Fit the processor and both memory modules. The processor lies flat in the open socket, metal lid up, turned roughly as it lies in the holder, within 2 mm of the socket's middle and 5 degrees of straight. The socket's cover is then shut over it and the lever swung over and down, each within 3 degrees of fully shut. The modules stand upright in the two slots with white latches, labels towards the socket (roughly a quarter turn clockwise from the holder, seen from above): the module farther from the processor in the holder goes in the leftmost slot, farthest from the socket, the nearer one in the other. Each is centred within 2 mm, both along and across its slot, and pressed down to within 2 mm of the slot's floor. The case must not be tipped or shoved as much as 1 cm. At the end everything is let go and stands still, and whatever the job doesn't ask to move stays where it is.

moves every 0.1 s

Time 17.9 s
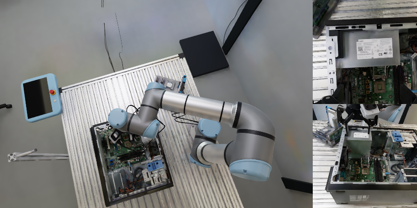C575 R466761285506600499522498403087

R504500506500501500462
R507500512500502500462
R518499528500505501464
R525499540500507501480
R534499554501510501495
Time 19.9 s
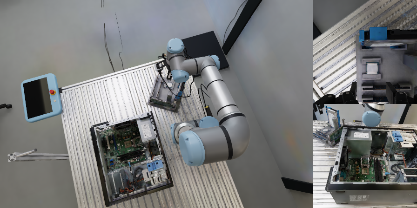C575 R519778372500600500469500405049

R503545504
R502538502
R500525500
R500517500
R500506500
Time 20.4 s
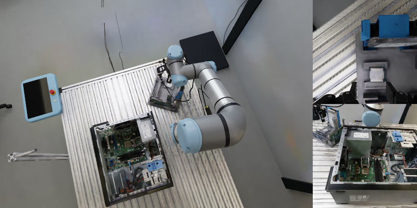C575 R520791373500600500468500405049

R500503500
hold
hold
R500505498
R499510495
R498522490
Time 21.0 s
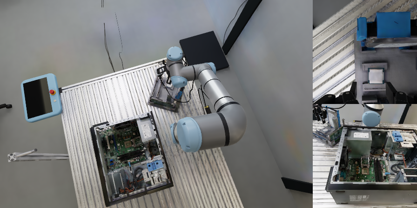C575 R520794372500600500468500405049

R496530487
R497534489
R498531493
R500523498
R500518499
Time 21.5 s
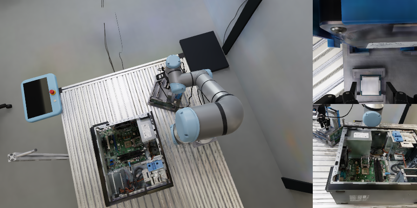C575 R519807368500600500468500405049

R500511500
R500509500
R500504500
R500502500
hold
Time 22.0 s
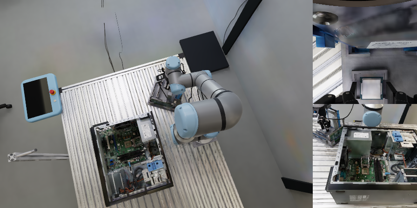C575 R519810368500600500468500405049

hold
R500500500500499500460
R500500500500499500460
R500500500500499500460
R500500500500500500463
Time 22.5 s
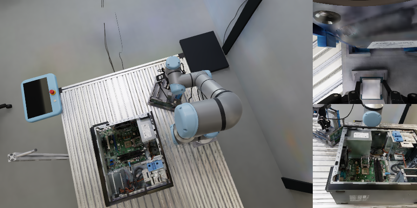C575 R519810368500600500469500405037

R500500500500500500463
R500500500500500500463
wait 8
R500495500
R500490500
R500477500
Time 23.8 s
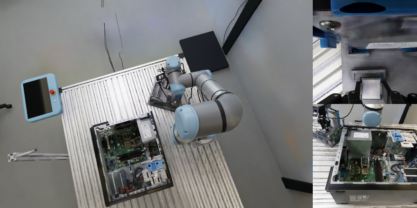C575 R519808368500600500469500405037

R500469501
R500463502
R500464502
R500472502
R500481501
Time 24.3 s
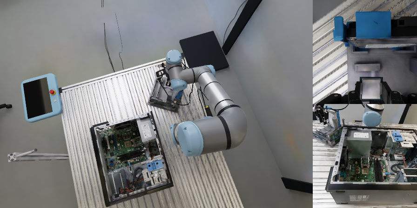C575 R519794368500600500469500405037

R500492501
R500496501
hold
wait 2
R500492501
R500485501
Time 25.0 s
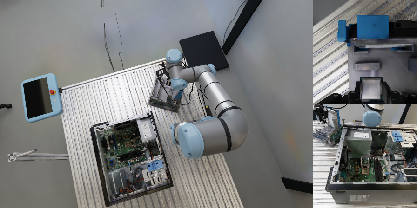C575 R519792368500600500469500405037

R499464499
R498450497
R491437486500498500490
R484437476500496500490
R472449458500492500490
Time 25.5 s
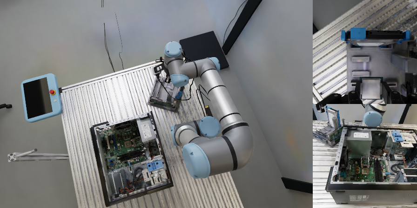C575 R516770364500600500471500404037

R465463449500491500490
R459484439500489500490
R458492438500489500490
R458500435500488500490
R458501435500489500490
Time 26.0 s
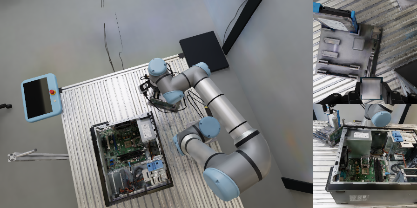C575 R497761336500600500489500401037

R458501435500489500490
R457501436500489500490
R457500436499489500490
R457501436500489500490
R458500436500489500490
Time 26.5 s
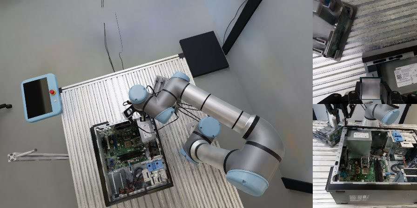C575 R479761309500600500504500400037

R458501436500488500490
R458501437500489500490
R457502436500489500490
R459513439500490500490
R461525442500490499490
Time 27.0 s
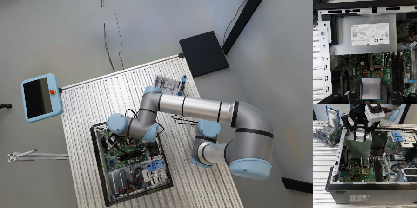C575 R458763278500600500523500403037

R473549459500493499490
R483563474500495500490
R495570491
R499566496
R501554499
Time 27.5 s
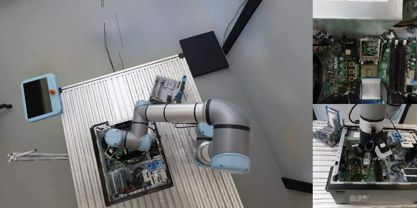C575 R452787269499600500529500404037

R501546499
R501531499
R502524500
R502515499
R501513499
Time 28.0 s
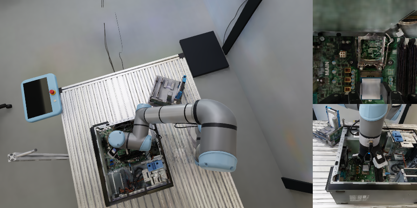C575 R452802269500600500529500404037

R501508499
R501505500
R502502500
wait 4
R500505499
R499509499
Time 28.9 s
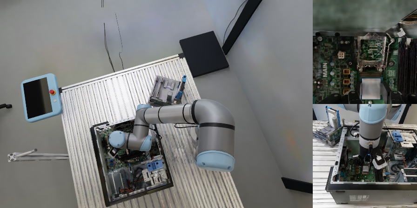C575 R452804269500600500529500404037

R500512499
R500510500
R501508500
R500505500
R500503500
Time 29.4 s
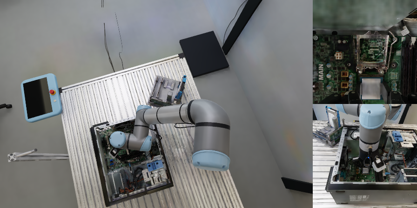C575 R452807269500600500529500404037

hold
hold
hold
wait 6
R500500500500500500514
R500500500500500500509
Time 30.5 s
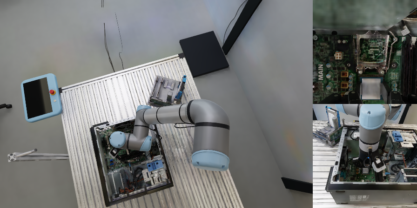C575 R452808269500600500529500404039

R500500500500500500509
hold
hold
hold
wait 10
R500493500
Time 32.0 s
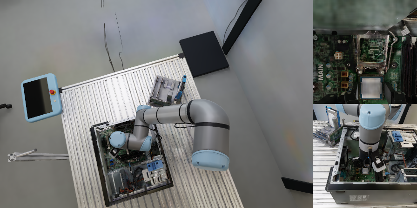C575 R452808269500600500529500404046

R501486500
R512479501497502491500
R524479501494503482500
R533481502491504475536
R536485502490503474536
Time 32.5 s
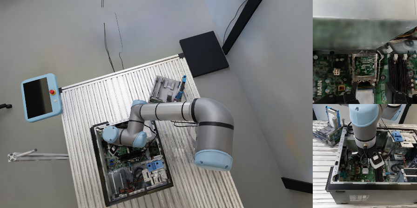C575 R461800270522597492524487404053

R532491503491503477535
R528495503493503480522
R520503502496502487510
R515508502497501491500
R509514501499500497500
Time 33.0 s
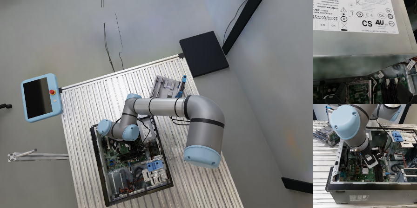C575 R471800271544588483516473405082

R508516501
R505514499
R504510498
R503507497
R503506496
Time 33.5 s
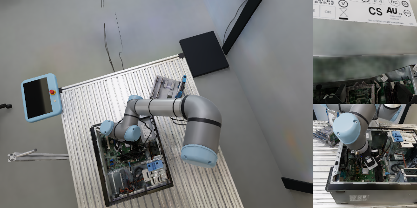C575 R473805270544588483516473405082

R502504497
R502502498
hold
hold
R500498499499500503500
R499495499497500507500
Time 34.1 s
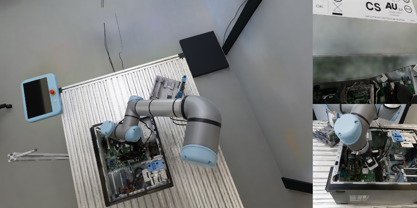C575 R473805270544588483516473405082

R496491498496500512500
R493489497495500515500
R490489497495500517500
R489490496494500518500
R488493496495500517500
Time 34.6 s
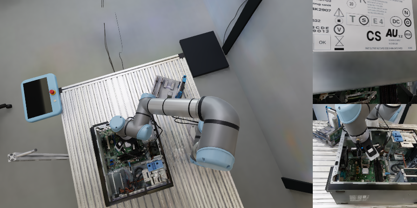C575 R469801269522594476522471407082

R487494496496500515500
R487495496497500509500
R486494496498500505500
R485493495
R483492494
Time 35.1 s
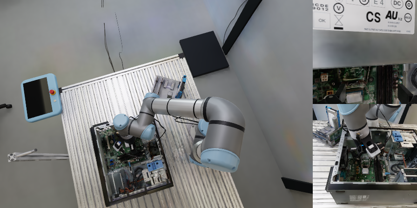C575 R462798267508595471526470408082

R481494493
R481497493
R481502492
R482504491
R483508490
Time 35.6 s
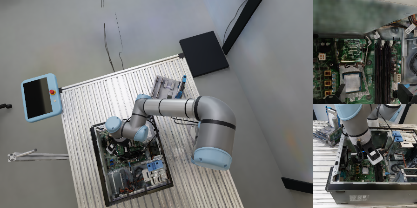C575 R454798263509595471526470408082

R484509490
R487512492
R489512493
R493512496
R494510497
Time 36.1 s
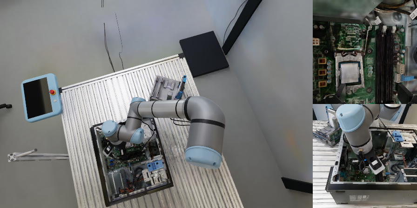C575 R449803260509595471526470408082

R497507499
R498506499
R499504499
R499505499
R500505499
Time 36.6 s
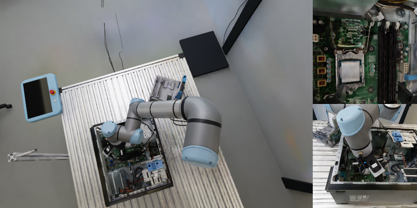C575 R448805260508595472526470408082

R500505499
R500503499
hold
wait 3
R500501500
R500502500
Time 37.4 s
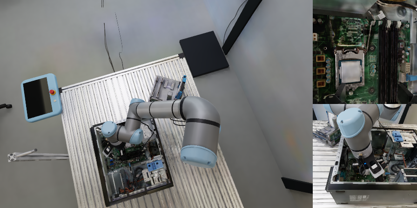C575 R448806260509595471526470408082

R500502500
hold
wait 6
R501493500
R501486500
R515479502500500492500
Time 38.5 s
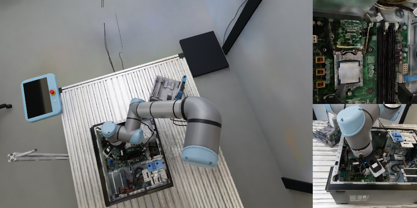C575 R449804259510595471526470408082

R527478504500501485500
R540480506500501478468
R543484507500502477468
R538489506500501479469
R532494505500501483485
